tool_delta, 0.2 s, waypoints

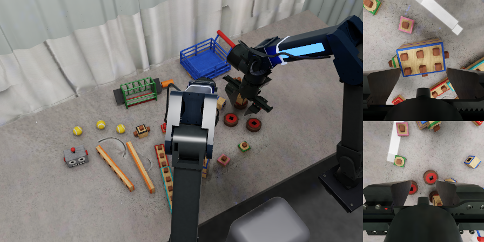R 179 895 703, -14 99 4, -72 -13 68, 48. L 52 918 582, 1 100 2, -41 2 -91, 76. Camera 1037, 0 81 59, 100 1 0

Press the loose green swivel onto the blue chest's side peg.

R501484522501504507499 L500503502507498537504
